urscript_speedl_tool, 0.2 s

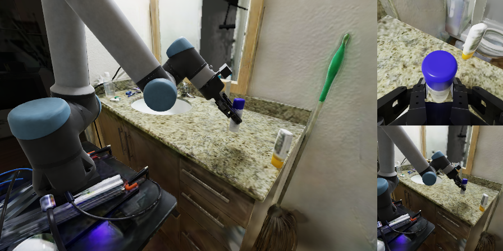R 167 211 496, 69 71 -12, -17 0 -99, 33. Camera 328, 1 45 89, 100 -2 0

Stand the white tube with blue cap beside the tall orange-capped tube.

speedl(in_tool([0.108, -0.402, 0.133, 0.95, -0.13, -1.04]), a=5)
rq_move(255)
